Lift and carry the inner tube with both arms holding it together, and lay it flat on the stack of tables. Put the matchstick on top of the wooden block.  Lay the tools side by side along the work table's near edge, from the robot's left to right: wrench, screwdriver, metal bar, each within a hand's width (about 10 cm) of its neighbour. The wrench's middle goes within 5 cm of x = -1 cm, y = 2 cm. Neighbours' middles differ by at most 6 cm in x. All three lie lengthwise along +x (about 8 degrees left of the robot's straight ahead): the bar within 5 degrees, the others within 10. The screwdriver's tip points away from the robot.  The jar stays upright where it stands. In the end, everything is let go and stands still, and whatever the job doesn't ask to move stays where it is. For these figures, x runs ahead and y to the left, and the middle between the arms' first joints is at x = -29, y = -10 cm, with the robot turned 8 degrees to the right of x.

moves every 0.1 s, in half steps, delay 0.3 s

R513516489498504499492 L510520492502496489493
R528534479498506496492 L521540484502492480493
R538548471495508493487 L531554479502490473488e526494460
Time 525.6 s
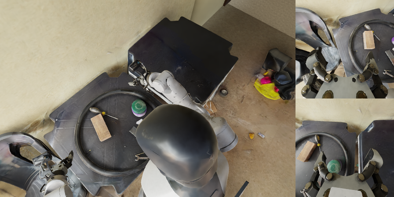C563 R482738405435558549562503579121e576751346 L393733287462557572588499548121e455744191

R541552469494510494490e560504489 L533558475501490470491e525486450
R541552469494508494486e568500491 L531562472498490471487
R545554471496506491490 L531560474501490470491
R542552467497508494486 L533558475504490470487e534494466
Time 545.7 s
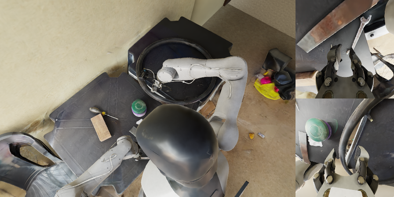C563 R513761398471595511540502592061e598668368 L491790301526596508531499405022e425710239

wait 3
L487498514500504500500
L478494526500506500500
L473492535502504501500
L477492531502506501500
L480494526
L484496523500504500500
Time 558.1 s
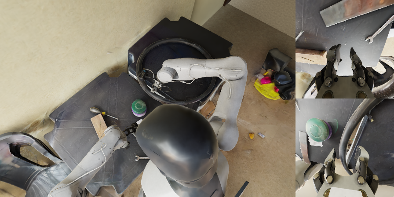C563 R512761398471595511540502592062e598668368 L471781313512599512554503416026e424700242

L560512461496536502500
L558514460496534502500
L537510473496522502500
L531512479497518501500
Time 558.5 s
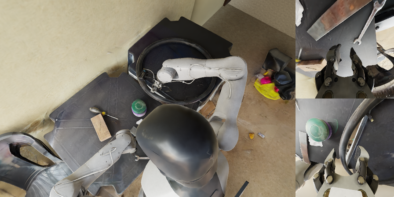C563 R512761398471595511540502592062e598668368 L483783305512599507530503405026e425700245

L530514480499518502500
L532516477497518501500
L524512482497514501500e508492521
L517512487499510502500e508490518
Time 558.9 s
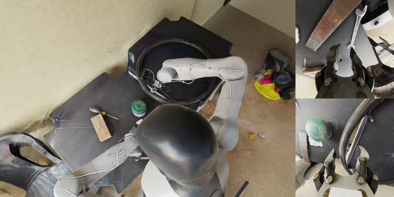C563 R512761398471595511540502592062e598668368 L491785300511599503514502401026e427701249

L511510490501508503500
L510510492500506500500
L511510493498506499500
L511508493
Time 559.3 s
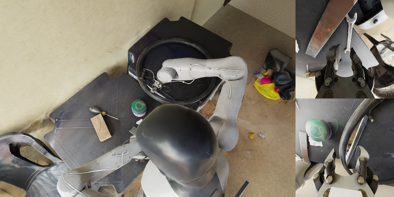C563 R512761398471595511540502592062e598668368 L496788297510599501505501400026e429702252

L508508493499504502500
L508508493499506502500
L507508495
L504504498
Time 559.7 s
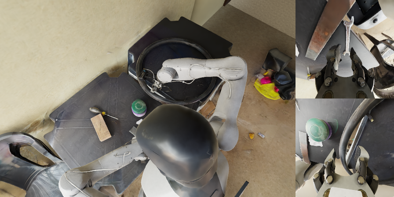C563 R512761398471595511540502592062e598668368 L497789296510599501502500400026e430703254

Le501492503
hold
hold
hold
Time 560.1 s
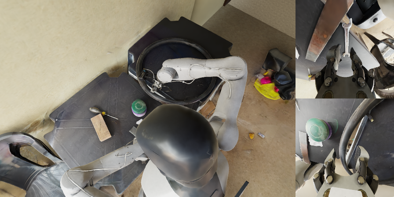C563 R512761398471595511540502592062e598668368 L499790295510600500500500400026e430703255

hold
L501504498
L502508497
L503512495
L502508497
L502508497
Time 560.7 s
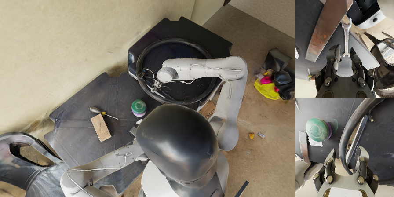C563 R512761398471595511540502592062e598668368 L499791295510600500500500400026e430703255

L504510498
L505512496
L502508497
L502508497
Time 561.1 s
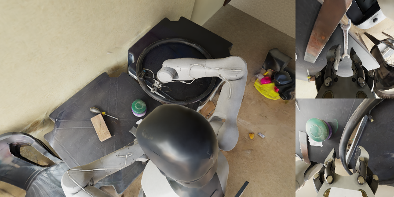C563 R512761398471595511540502592062e598668368 L499792294510600500500500400026e431704255

L502510497
L503512495498498499500
L504508498
L503508499
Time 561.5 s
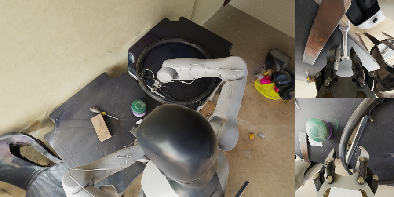C563 R512761398471595511540502592062e598668368 L500794294510600500500500400026e431705255

L501510498
L500510500
L500510500
L500508500
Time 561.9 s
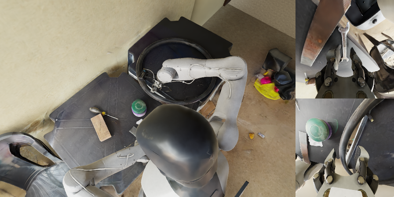C563 R512761398471595511540502592062e598668368 L500796293510599499500499400026e431706255

L500506500
L500506500
L500506500
L501506498
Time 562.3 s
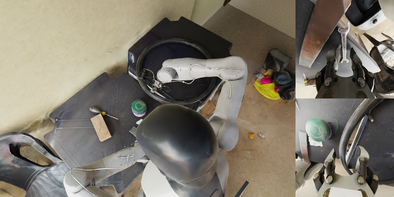C563 R512761398471595511540502592062e598668368 L500797293510599499501499400026e432707255

L500500500
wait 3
L500500500500500500474
L500500500500500500474
L500500500500500500486
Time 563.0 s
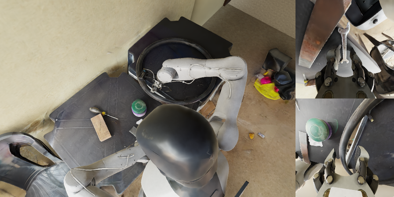C563 R512761398471595511540502592062e598668368 L500798293510599499501499400026e432707255

L500500500500500500489
L500500500500500500489
L500500500500500500489
L500490500
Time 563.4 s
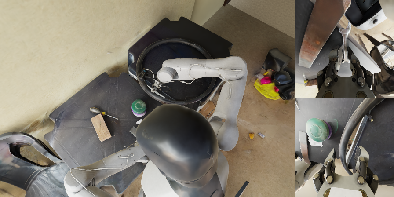C563 R512761398471595511540502592062e598668368 L500798293510599499501499400011e431707255

L500478500
L493462500
L484452500
L479456500
L478462499
L485480498
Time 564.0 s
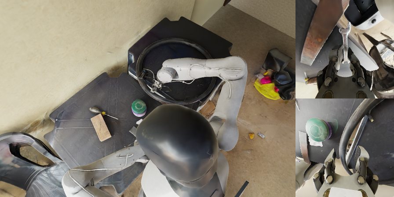C563 R512761398471595511540502592062e598668368 L499793292510599499500499400011e430704254

L495492501
hold
hold
L478496494500510500490
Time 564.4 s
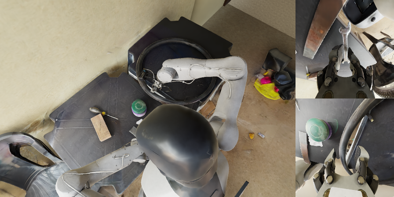C563 R512761398471595511540502592062e598668368 L496787292510599499501499400011e428700251

L458494489500520500490
L436498486502528501490
L431502483502534501490
L428506481500534500490
L428508481500534500490
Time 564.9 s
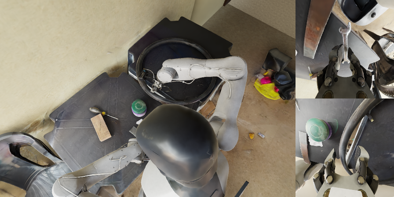C563 R512761398471595511540502592062e598668368 L491787291510599498489499401011e426698247

L428510481502534501490e493416484
L425508482501534503490e498406496
L443504487500522504490
L457512491500516504490
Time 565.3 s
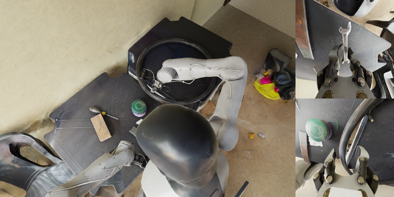C563 R512761398471595511540502592062e598668368 L478788287511599496463501407011e422694237

L467520490499518502490e505474507
L467522490499516502490e509462517
L469514494499512502490
L480516495499506502490
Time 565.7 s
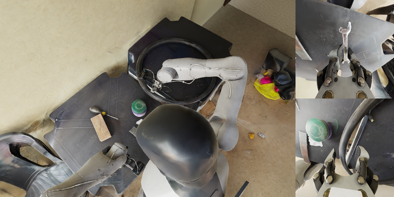C563 R512761398471595511540502592062e598668368 L468790284509599495447501415011e422683236

L489518498501504503490e511480525
L497518498e515474534
L490512497499504502490
L492512498
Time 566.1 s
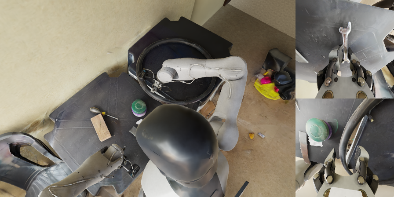C563 R512761398471595511540502592062e598668368 L464793283508599494441500419011e423678239

L494512499e512484523
L497514498500502500490e515482530
L492510498
L497506498499502502517
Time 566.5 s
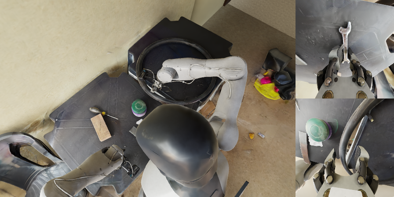C563 R512761398471595511540502592062e598668368 L463796283508599494440501420011e425676243

L498502499499502502517
L498502499500500500514
hold
hold
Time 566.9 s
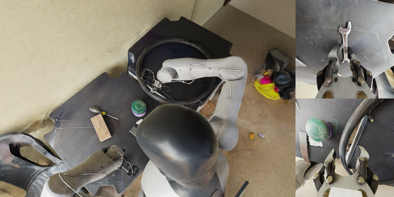C563 R512761398471595511540502592062e598668368 L463797283508600494439500421019e427674247

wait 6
R482506492503498499500 L501488498
R463512483 L499476497
R448516474504498500500 L498460499
R442518473 L497452501e515446495
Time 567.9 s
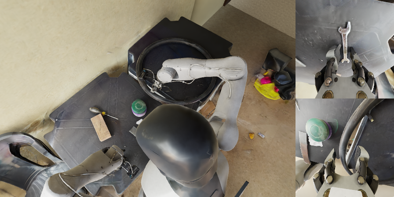C563 R512761398471595512540501592062e597667368 L463797283508600494439500421027e427673246

R439520466502498501496 L494448499e517440494
R438522468503498502500 L488450493
R438522468504498500492 L486454487
R438520468503498499494 L483456485501498503500
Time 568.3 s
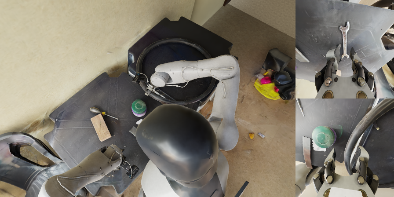C563 R501764393470594514540499592061e588667369 L462790282509599494439500421027e428667244

R436520467503498499492 L478458482e517450471
R437520470502498501494 L477460480501498503500e520448470
R436522467502498501491 L470466476501496503500
R437520470503498499494 L470470476502496504500
